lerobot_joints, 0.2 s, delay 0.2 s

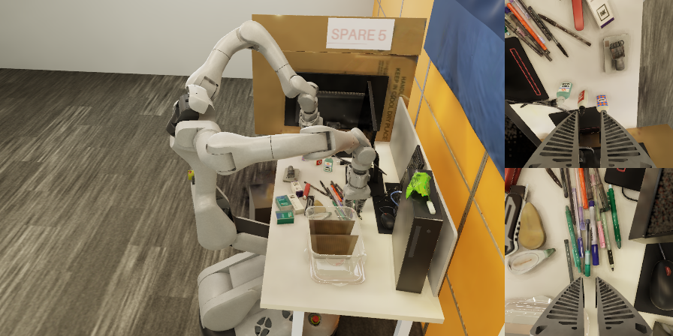R joints 17 -15 -127 -70 59 -43 46, 324 -81 44, 3 7 -100, 99 -13 2, 21. L joints -55 29 153 -120 -24 35 -54, 267 308 185, 25 39 -89, -85 52 -1, 37. Base. Camera -363 -1379 1245, 17 81 -56, 98 -20 0
{"right_j1.pos": 17.1, "right_j2.pos": -14.9, "right_j3.pos": -126.5, "right_j4.pos": -69.9, "right_j5.pos": 58.9, "right_j6.pos": -43.1, "right_j7.pos": 46.5, "right_grip.pos": 18, "left_j1.pos": -54.8, "left_j2.pos": 29.2, "left_j3.pos": 152.6, "left_j4.pos": -119.7, "left_j5.pos": -23.5, "left_j6.pos": 34.8, "left_j7.pos": -54.0, "left_grip.pos": 31, "forward.pos": 0.0, "left.pos": 0.0, "turn_left.pos": 0.0}

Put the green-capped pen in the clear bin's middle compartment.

{"right_j1.pos": 17.0, "right_j2.pos": -14.9, "right_j3.pos": -126.6, "right_j4.pos": -69.9, "right_j5.pos": 58.9, "right_j6.pos": -43.1, "right_j7.pos": 46.5, "right_grip.pos": 18, "left_j1.pos": -57.6, "left_j2.pos": 33.5, "left_j3.pos": 154.6, "left_j4.pos": -118.2, "left_j5.pos": -23.2, "left_j6.pos": 27.4, "left_j7.pos": -55.7, "left_grip.pos": 32, "forward.pos": 0.0, "left.pos": 0.0, "turn_left.pos": 0.0}
